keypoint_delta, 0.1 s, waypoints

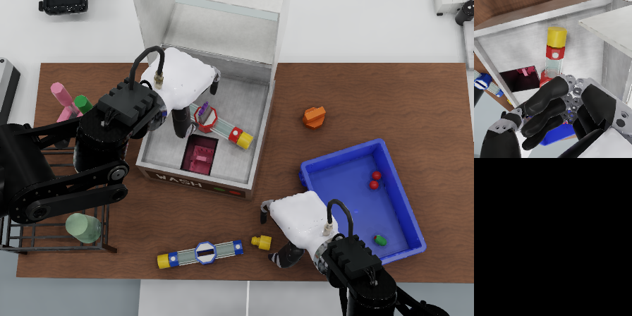R 25 899 108, -67 72 -18, -22 3 97, 49, tips -57 105 188, -62 176 204, -63 120 151, -83 124 141, -103 129 132. L -73 785 293, 33 93 -15, 43 -1 90, 53, tips 35 104 188, 38 190 198, 43 127 147, 64 131 139, 85 135 132. Camera 976, -3 96 26, 100 3 0

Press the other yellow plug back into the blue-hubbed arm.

R498503499500500505502500496i500501500 L501500500502501504497501494t500501500i500499500m500500500
